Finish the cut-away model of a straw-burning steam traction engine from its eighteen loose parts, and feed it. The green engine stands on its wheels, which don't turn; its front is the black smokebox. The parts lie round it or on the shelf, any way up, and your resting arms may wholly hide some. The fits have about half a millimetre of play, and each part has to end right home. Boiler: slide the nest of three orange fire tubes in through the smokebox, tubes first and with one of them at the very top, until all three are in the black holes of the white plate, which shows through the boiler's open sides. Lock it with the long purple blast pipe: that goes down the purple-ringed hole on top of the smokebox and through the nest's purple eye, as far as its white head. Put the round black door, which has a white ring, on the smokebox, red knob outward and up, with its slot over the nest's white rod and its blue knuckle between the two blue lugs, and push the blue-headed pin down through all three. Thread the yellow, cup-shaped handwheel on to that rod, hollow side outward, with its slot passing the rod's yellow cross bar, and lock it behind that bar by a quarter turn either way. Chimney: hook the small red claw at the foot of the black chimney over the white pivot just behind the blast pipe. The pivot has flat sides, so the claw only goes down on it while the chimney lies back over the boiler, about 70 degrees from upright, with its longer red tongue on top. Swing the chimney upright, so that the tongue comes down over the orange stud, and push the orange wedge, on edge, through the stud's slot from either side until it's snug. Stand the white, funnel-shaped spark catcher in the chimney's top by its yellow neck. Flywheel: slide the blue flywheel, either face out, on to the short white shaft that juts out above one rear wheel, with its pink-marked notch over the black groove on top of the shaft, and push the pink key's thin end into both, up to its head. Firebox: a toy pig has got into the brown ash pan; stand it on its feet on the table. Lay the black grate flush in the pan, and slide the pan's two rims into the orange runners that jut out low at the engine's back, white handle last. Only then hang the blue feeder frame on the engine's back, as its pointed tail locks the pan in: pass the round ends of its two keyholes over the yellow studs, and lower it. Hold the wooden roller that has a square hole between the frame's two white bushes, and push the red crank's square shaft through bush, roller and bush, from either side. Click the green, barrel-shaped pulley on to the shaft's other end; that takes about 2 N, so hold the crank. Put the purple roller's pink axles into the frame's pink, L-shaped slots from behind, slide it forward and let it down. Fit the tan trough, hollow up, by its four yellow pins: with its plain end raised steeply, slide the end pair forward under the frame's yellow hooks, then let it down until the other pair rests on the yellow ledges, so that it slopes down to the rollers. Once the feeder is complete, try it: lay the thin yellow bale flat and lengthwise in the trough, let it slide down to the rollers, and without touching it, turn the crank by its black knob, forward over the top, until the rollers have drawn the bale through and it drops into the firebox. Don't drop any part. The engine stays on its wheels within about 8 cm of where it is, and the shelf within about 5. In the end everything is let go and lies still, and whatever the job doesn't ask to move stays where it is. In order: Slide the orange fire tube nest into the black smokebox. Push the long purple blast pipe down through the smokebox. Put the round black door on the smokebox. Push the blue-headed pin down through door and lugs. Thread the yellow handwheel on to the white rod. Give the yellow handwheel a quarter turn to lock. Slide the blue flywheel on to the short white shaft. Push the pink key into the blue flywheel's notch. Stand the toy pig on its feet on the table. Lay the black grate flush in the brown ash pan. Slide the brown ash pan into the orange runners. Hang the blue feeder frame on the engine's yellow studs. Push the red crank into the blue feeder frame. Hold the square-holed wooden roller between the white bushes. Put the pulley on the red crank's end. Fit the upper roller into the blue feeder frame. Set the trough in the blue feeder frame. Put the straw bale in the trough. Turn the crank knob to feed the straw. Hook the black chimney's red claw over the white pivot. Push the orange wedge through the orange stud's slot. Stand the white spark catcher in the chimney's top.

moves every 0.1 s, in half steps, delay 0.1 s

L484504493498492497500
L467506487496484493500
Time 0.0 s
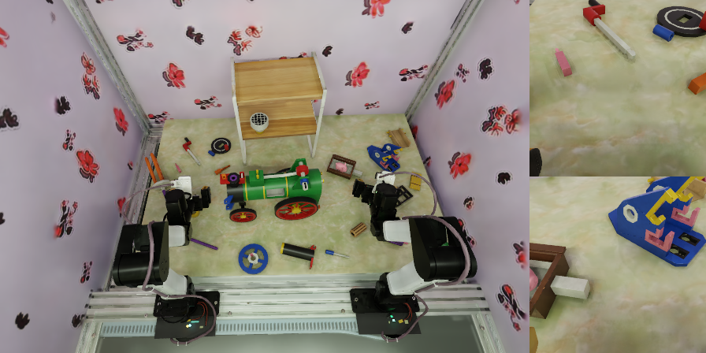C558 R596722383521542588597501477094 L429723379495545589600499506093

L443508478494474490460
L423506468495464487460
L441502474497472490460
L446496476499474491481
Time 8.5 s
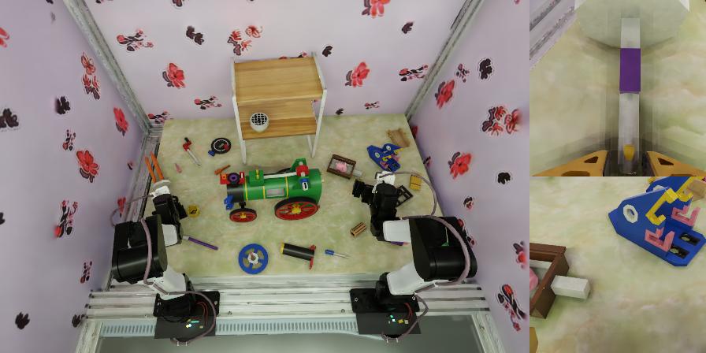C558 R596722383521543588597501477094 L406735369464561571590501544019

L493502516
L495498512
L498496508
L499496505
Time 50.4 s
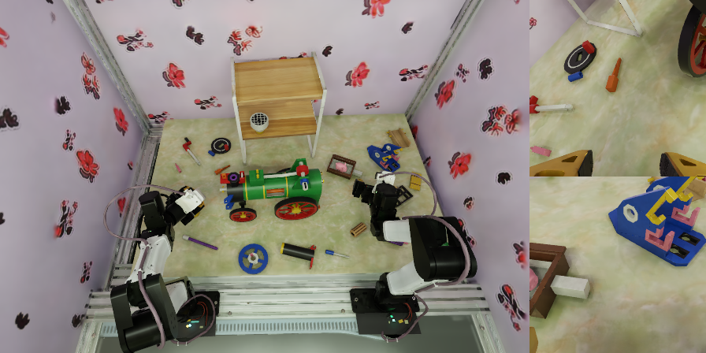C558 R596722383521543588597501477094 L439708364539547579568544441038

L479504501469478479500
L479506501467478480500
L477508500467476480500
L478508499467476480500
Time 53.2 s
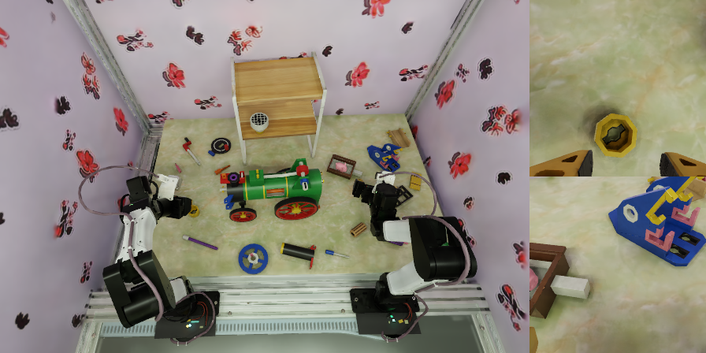C558 R596722383521543588597501477094 L428714360530579554595479479038

L491514484473476486500
L491516480470474485500
L490516478470474485500
L491514480469474486500
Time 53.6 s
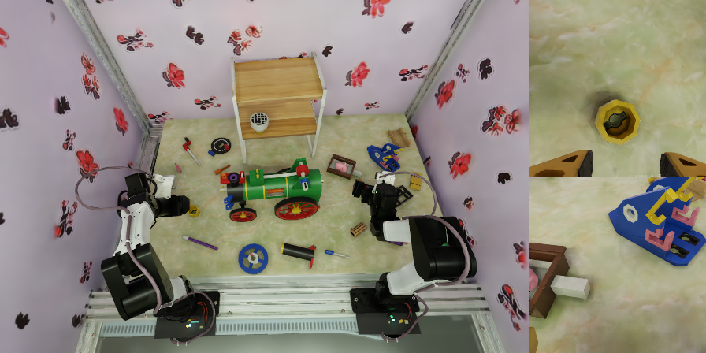C558 R596722383521543588597501477094 L426715358529583547595470493038

L491514480469474486500
L494516478469474486500
L492516475469472486500
L494516474469472486500
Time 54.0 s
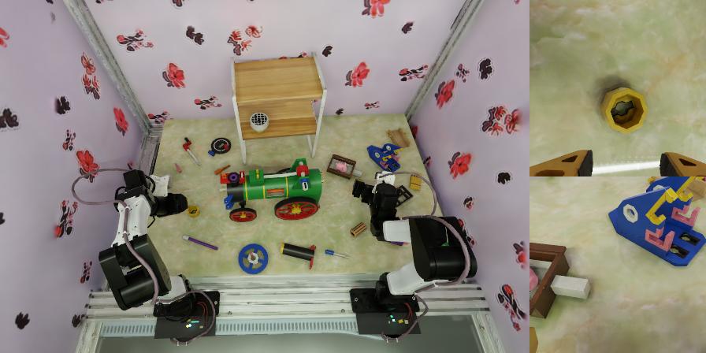C558 R596722383521543588597501477094 L424717357529587540594466508038

L494516474467472487500
L495516475468474489500
L496516474466474490500
L495514473466472490500
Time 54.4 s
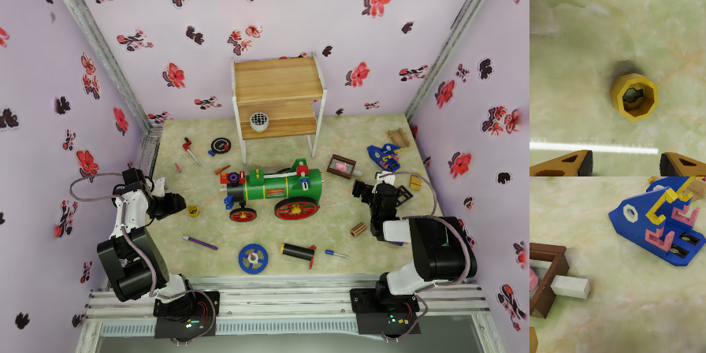C558 R596722383521543588597501477094 L422718355529591530589463527038

L496514470466472490500
L496514470465472488500
L498514469463472489500
L498514469463472489500
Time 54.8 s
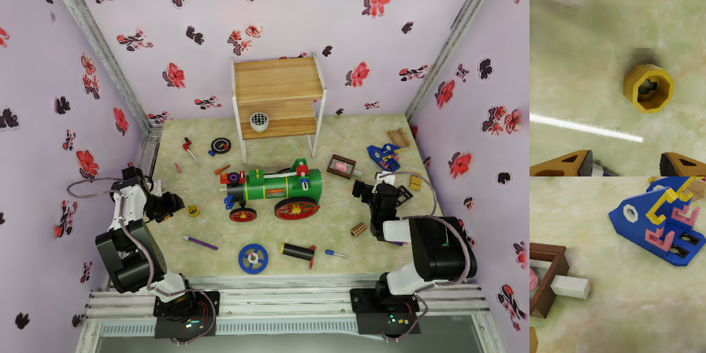C558 R596722383521543588597501477094 L421720353530593521582464544038

L500512468463472492500
L501510467463472492500
L501510467463472492500
L500510465463472492500
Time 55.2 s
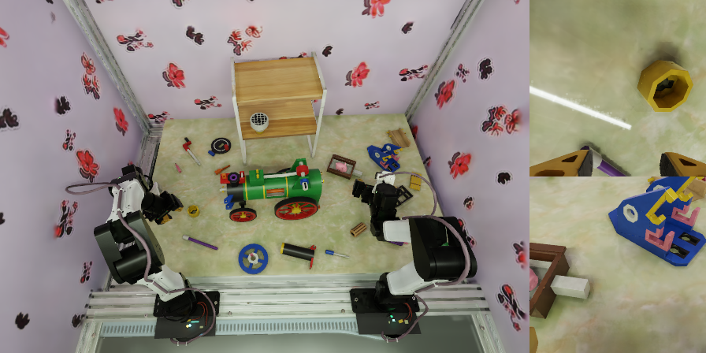C558 R596722383521543588597501477094 L420721352530595512574469559038

L502510464461472493500
L501508462458472492500
L503506461458474492500
L503506461458474492500
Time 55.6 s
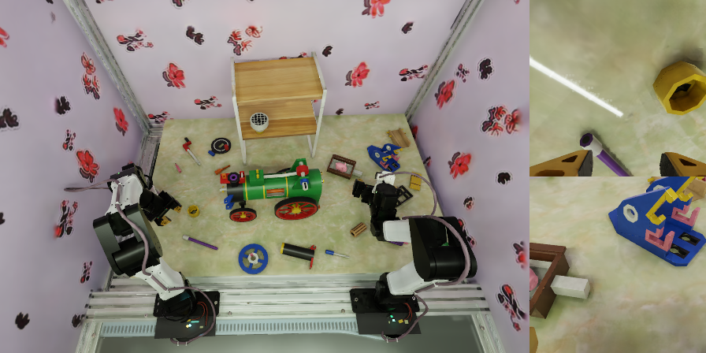C558 R596722383521543588597501477094 L419722350532595503565476573038

L503504459459474494500
L505502458458474495500
L505500458456474496500
L505500458455472494500
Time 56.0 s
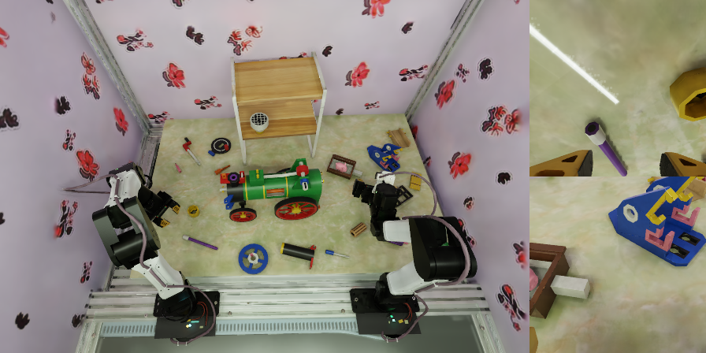C558 R596722383521543588597501477094 L418722349533594493554487583038

L507498456453472495500
L508496454453474495500
L509494453453474495500
L509492453451474496500
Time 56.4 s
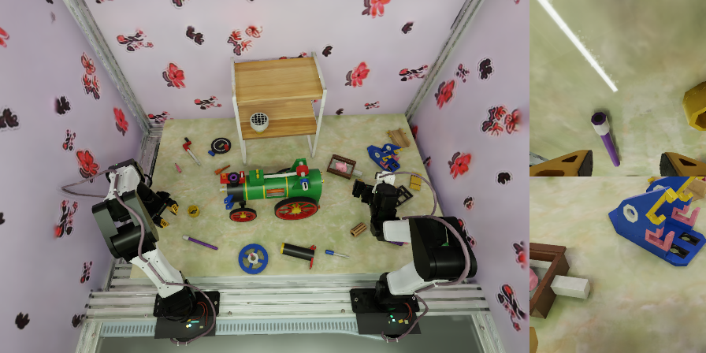C558 R596722383521543588597501477094 L417723347535592484543499590038

L508492458454476497500
L505494465459478497500
L506494466467486496500
L509494464472492496500
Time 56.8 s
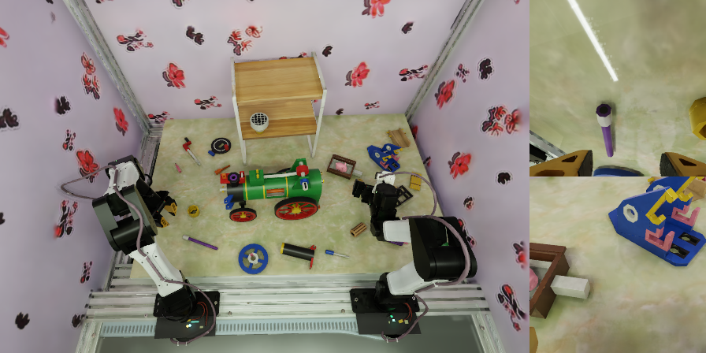C558 R596722383521543588597501477094 L416723347537590477532510594038

L511494463476496495500
L512494465480498493500
L511494468480500493500
L511496468483500494500
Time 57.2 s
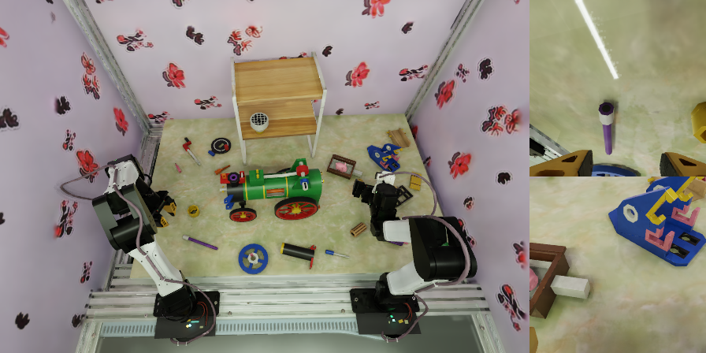C558 R596722383521543588597501477094 L416722346538589475531513594038

L511496471485500495500
L508494479488500495500
L506496483491500496500
L505500488495500499500
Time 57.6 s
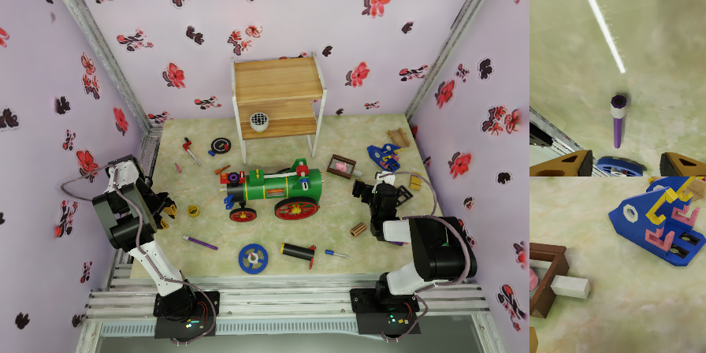C558 R596722383521543588597501477094 L417722343540587470531518593038

L501502495
hold
hold
hold
hold
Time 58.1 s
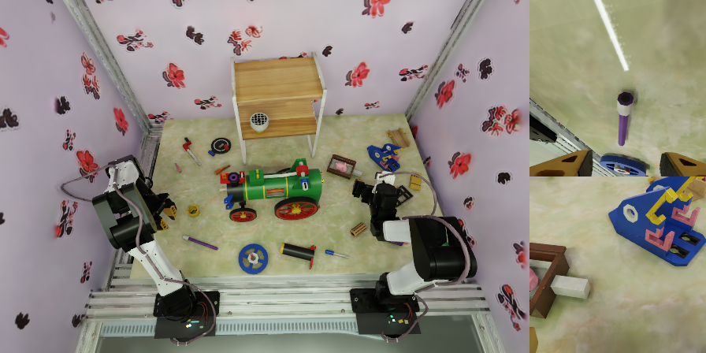C558 R596722383521543588597501477094 L417722343540586469531519593038

hold
hold
hold
L497506511515500503500
L496510521527500507500
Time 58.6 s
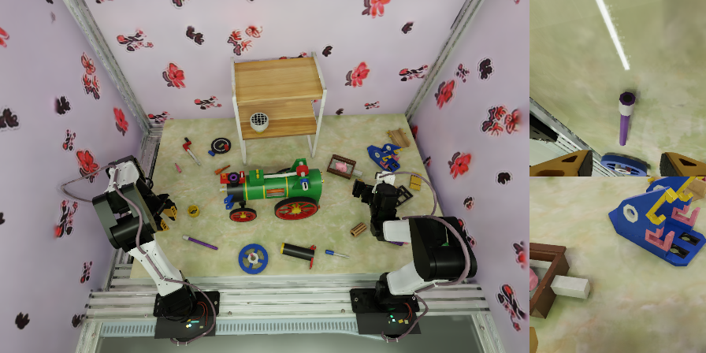C558 R596722383521543588597501477094 L418722342540586468531520593038

L496506516542500512490
L496492516557502518490
L496482514564502518494
L497482518567504516500
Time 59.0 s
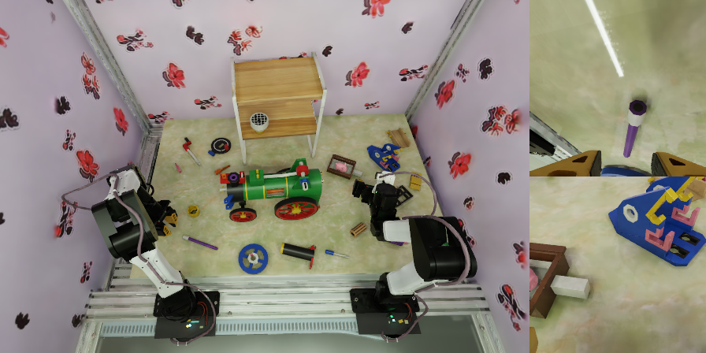C558 R596722383521543588597501477094 L419723337536591479529510595029

L498488520567504516500
L499488522567506516500
L500486523567506516500
L497482527567506516500
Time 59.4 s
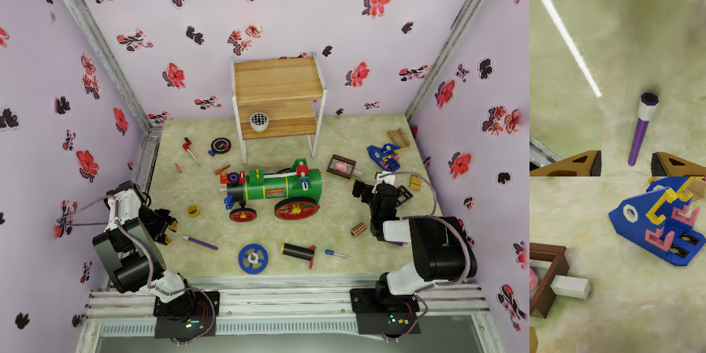C558 R596722383521543588597501477094 L421723332530595500528491595029

L494482534556508513500
L494484536547508512500
L492484537538508510500
L494486529536506509500
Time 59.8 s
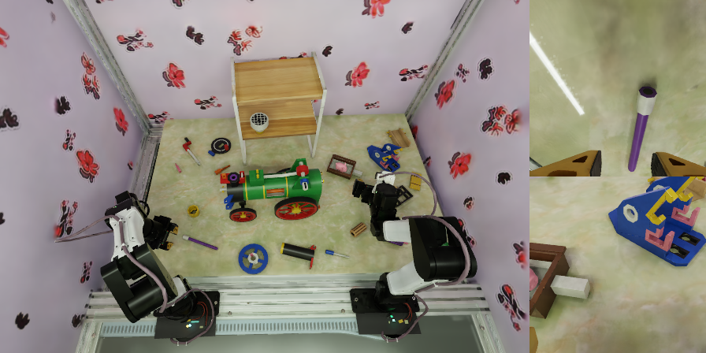C558 R596722383521543588597501477094 L422723330527595513529479593029

L492484526536506509500
L494482525537506511500
L492482526534506510500
L490482531531506510500
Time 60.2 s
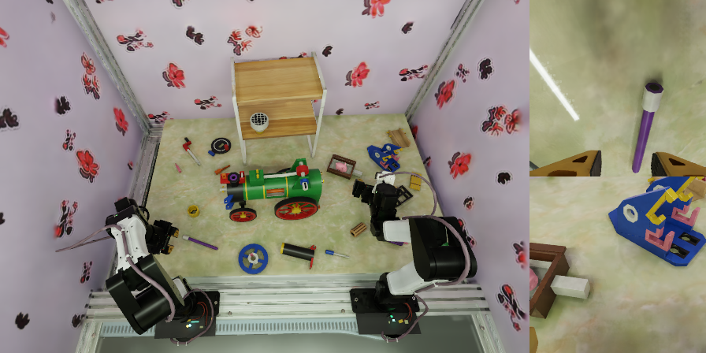C558 R596722383521543588597501477094 L423723328525595519529474592029

L489482537528506509500
L488484539526508508500
L488484539526508508500
L488484539526508508500
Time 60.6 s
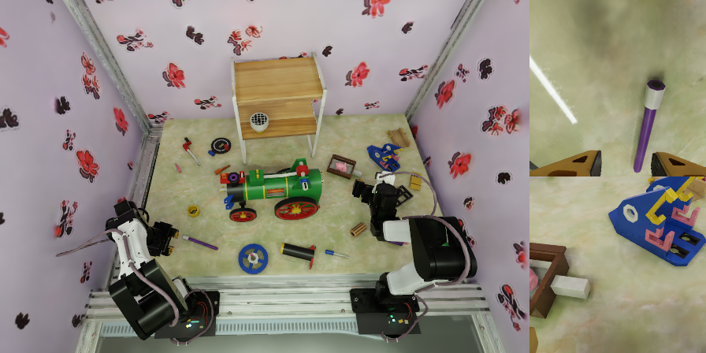C558 R596722383521543588597501477094 L423723327525595520529473592029

L488484539526506508500
L490484534523506507500
L492488526517504506500
L493494516509502504500
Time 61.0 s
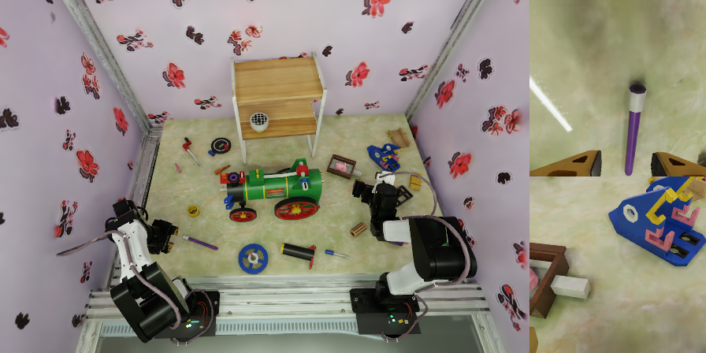C558 R596722383521543588597501477094 L422721331523593528531466589029

L496498509
hold
hold
hold
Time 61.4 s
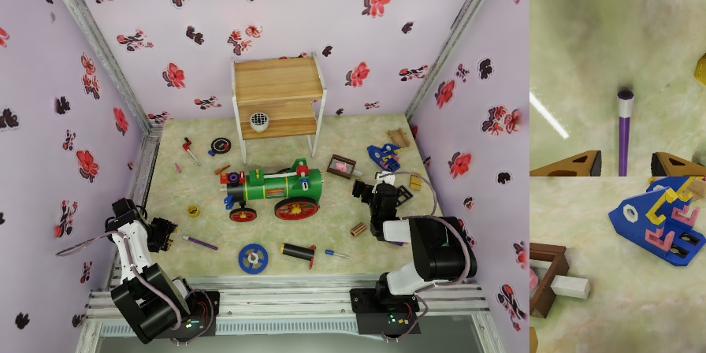C558 R596722383521543588597501477094 L421720332522593530532464588029

hold
L500514507499498503500
L499526519500498504500
L504544526499498505500
L505552527496498505500
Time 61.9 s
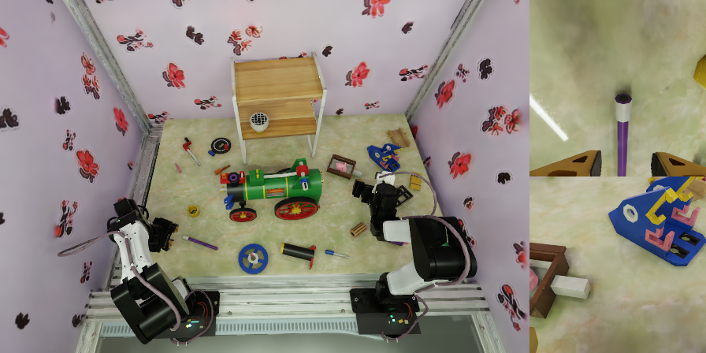C558 R596722383521543588597501477094 L423723334522593531534463587029

L499542522494496506500
L496538514494494506500
L496534509494494506500
L501538502490494503500
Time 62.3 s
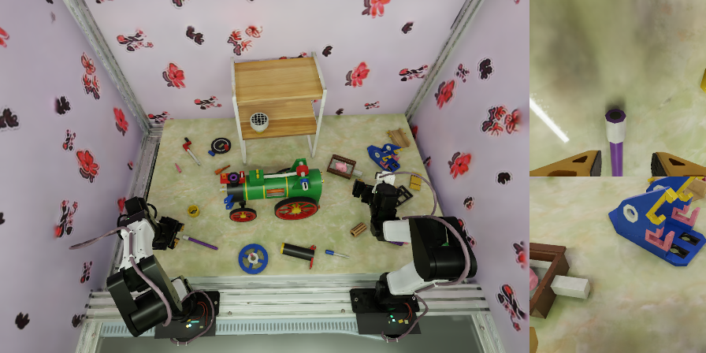C558 R596722383521543588597501477094 L424729336522593530534464587029

L503536501489496502500
L498526501492496502500
L496518500493496504500
L494512497494496506500
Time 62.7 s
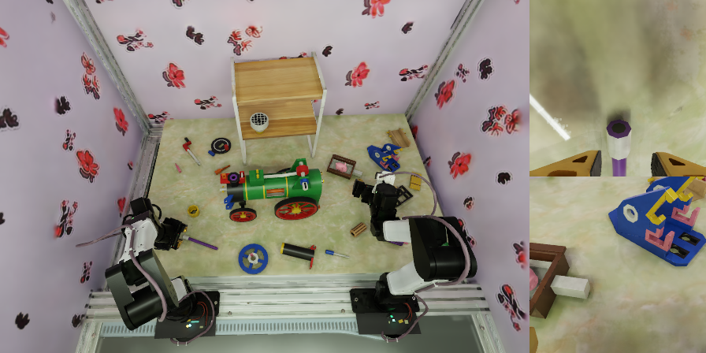C558 R596722383521543588597501477094 L426732337523593528534465588029

L494512497493496504500
L494512494493496504500
L494510494493496504500
L496508493495498503500
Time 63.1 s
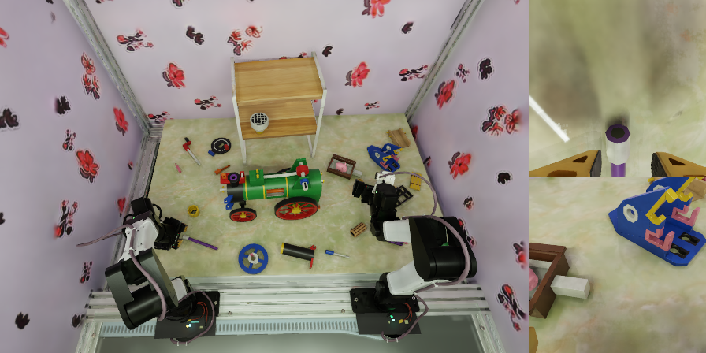C558 R596722383521543588597501477094 L425733337522594527533466588029

L498512497
L500516500
L502518503
L504516507
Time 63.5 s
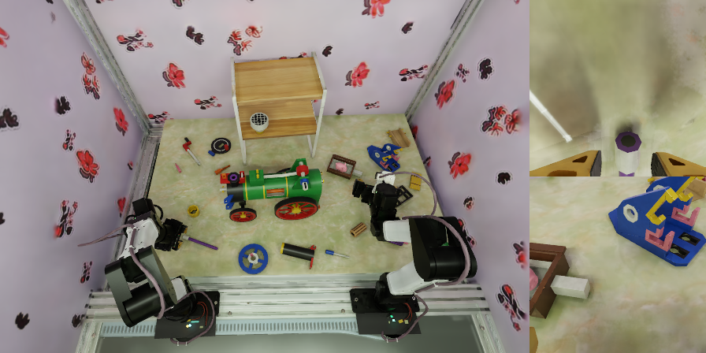C558 R596722383521543588597501477094 L425735336521594525533469589029

L502514508
L501508506
L499502505
L499500505
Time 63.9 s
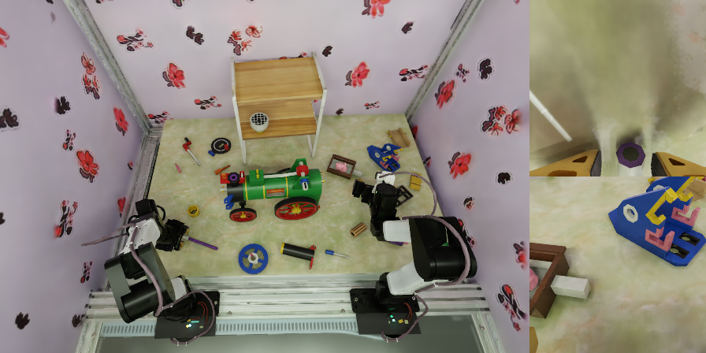C558 R596722383521543588597501477094 L426737337521594525533469589029

L499500505
L499500505
L499500505
L498500504
hold
L499500503501500502471
L499500503500500500472
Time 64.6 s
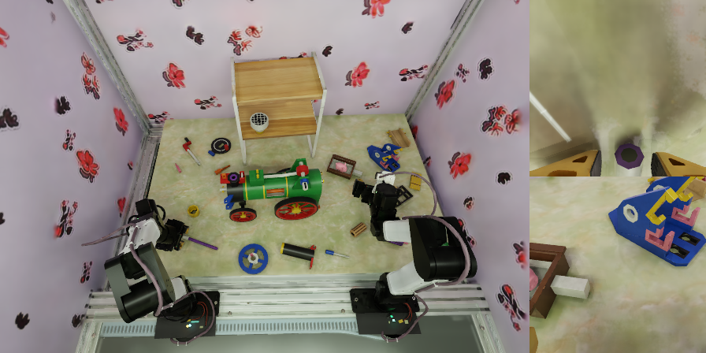C558 R596722383521543588597501477094 L426737337521594526533468589014

L500500500500500500488
L500500500500500500488
L500500500500500500488
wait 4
L503486477488500500490
L506470455475502501490
L503458459472510507490
L500446468471518515490
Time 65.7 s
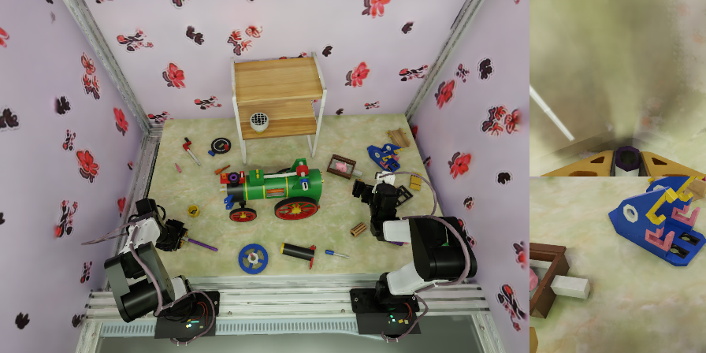C558 R596722383521543588597501477094 L425735335520596520534475591014

L499458475473524518490
L498472469469526518490
L500496468468526517490
L501508469470524513490
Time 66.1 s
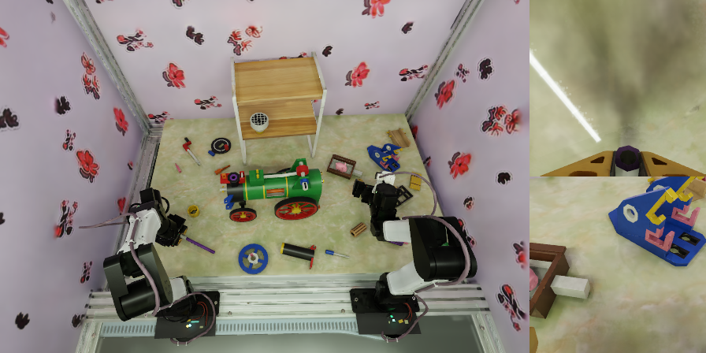C558 R596722383521543588597501477094 L426732335513599509546487588014

L500508477476518510490
L499504479482512506490
L502502483486508504490
L503502482488506500490
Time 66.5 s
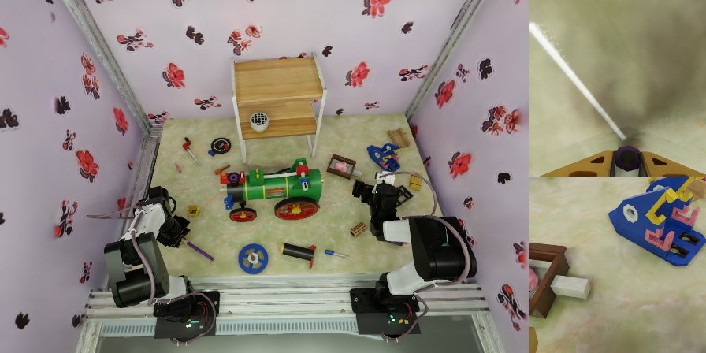C558 R596722383521543588597501477094 L426735333509600500552495585014

L503506482488506500490
L503506482490506499490
L504502484493506500490
L504500486493504500490
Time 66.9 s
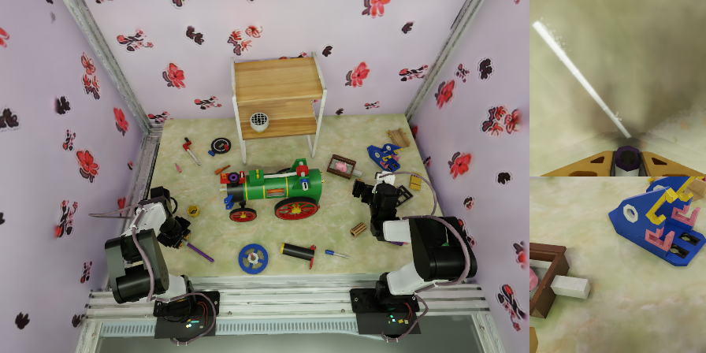C558 R596722383521543588597501477094 L426736332509600497553497585014

L504498486493504500490
L503498485493504500490
L503498485495504499490
L502498487495504499490
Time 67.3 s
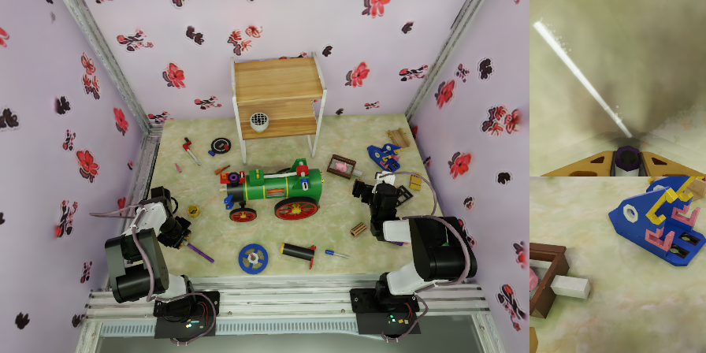C558 R596722383521543588597501477094 L426736332509600497554498584014

L504498486495502499490
L502498487
L503498489
L502498492
